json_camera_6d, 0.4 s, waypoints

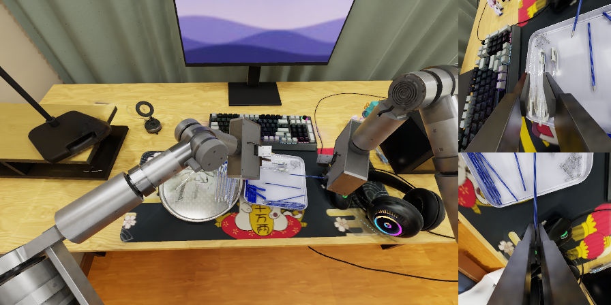R 269 72 553, 0 54 84, 40 -77 50, 1. L 115 13 619, 64 17 75, -5 98 -18, 15. Camera 567, 0 -58 -81
{"right": {"position": [0.269, 0.072, 0.553], "rotation": [-0.917, -0.335, 0.217, 0.399, -0.770, 0.497], "gripper": 0.001}, "left": {"position": [0.115, 0.013, 0.619], "rotation": [0.764, -0.080, -0.640, -0.047, 0.983, -0.179], "gripper": 0.015}}

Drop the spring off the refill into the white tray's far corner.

{"right": {"position": [0.250, 0.090, 0.555], "rotation": [-0.948, -0.305, 0.093, 0.305, -0.783, 0.541], "gripper": 0.000}, "left": {"position": [0.103, 0.014, 0.615], "rotation": [0.765, -0.087, -0.638, -0.045, 0.981, -0.188], "gripper": 0.015}}
